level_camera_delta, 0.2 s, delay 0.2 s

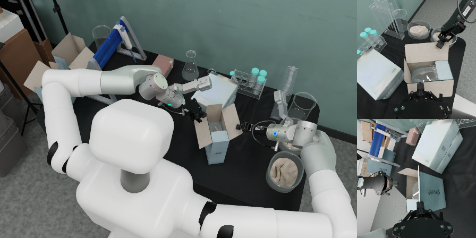R 225 1031 644, -66 58 49, 70 71 10, 1. L 95 1031 699, 70 71 5, 7 1 -100, 0. Camera 1255, 0 83 55, 100 0 0

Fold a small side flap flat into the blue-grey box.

R500500500500500500499 L488502555500492494500
